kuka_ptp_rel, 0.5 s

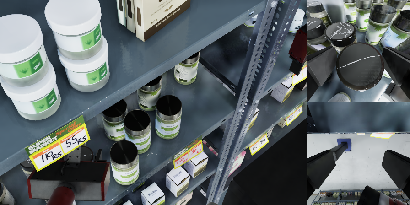R joints 140 -69 62 116 62 -142 -120, 290 -435 113, 0 -2 -100, 1 -100 2, 78. L joints 61 85 106 110 150 83 12, 429 192 100, 62 -53 -58, -65 -76 0, 70. Camera 5 318 888, 46 -36 -81, -62 -78 0

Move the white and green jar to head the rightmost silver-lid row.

R: GRIP(77.0)
L: PTP_REL {A1 -3.29, A2 0.96, A3 -0.76, A4 1.92, A5 -0.12, A6 5.18, A7 -1.79}
L: GRIP(70.4)
